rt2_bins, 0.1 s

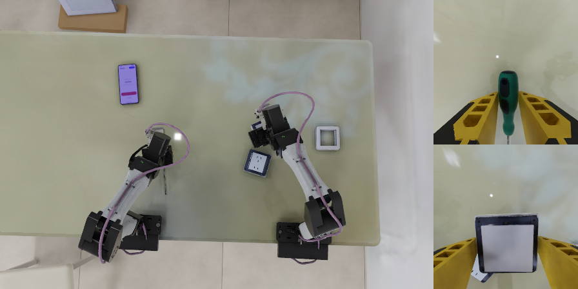R 358 -152 95, 27 14 -95, 45 -89 0, 86. L 268 220 61, 34 -4 -94, 13 -99 9, 29. Camera 133 14 1422, 12 1 -99, 5 -100 0

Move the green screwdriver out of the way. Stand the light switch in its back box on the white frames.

0 127 117 129 128 128 123 65 126 117 128 127 128 127 234
